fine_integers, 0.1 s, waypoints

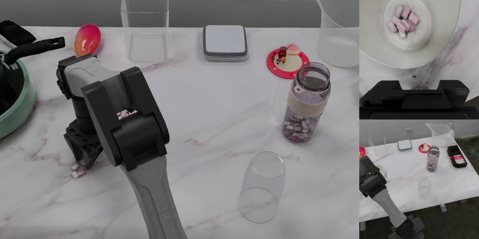R 362 116 13, -2 0 -100, -86 -50 2, 32. Camera -285 103 941, 59 -19 -79, -31 -95 0
36150,11594,1318,27127,-15569,-328,3208

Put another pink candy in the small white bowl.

36301,11664,1249,27307,-15515,-152,3164
